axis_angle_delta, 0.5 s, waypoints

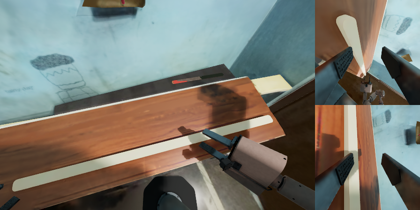R 325 -44 91, 64 69 -35, 46 3 89, 57. L 177 538 97, 82 -36 -44, 51 13 85, 58. Camera 214 134 524, 50 -3 -87, -2 -100 2

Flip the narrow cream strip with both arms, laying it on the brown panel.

right position: -0.3 0.8 1.0; rotation: 0.04 -0.71 0.70 2.8; gripper: 5.8
left position: 0.0 0.3 0.9; rotation: -0.51 -0.10 0.85 0.2; gripper: 5.8
